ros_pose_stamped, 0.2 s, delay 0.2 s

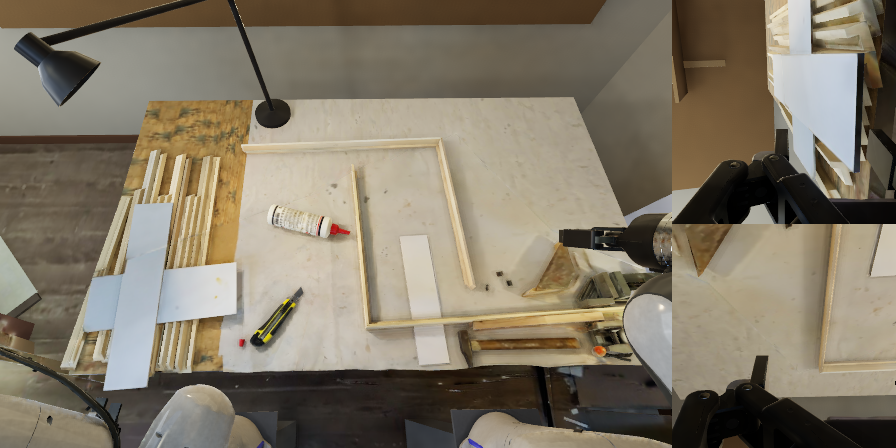R 345 -363 376, 45 1 -89, 1 100 2, 89. L 95 553 71, 98 -4 -18, -18 2 -98, 59. Camera 104 66 926, 44 0 -90, -1 -100 0
right_pose: {position: {x: 0.3449, y: -0.3626, z: 0.3756}, orientation: {x: 0.009, y: 0.973, z: 0.007, w: 0.230}}
right_gripper: {position: 0.0887}
left_pose: {position: {x: 0.0955, y: 0.5534, z: 0.0708}, orientation: {x: -0.528, y: 0.557, z: -0.458, w: 0.449}}
left_gripper: {position: 0.0585}

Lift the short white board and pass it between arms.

left_pose: {position: {x: 0.1352, y: 0.5454, z: 0.0350}, orientation: {x: -0.502, y: 0.502, z: -0.499, w: 0.498}}
left_gripper: {position: 0.0490}
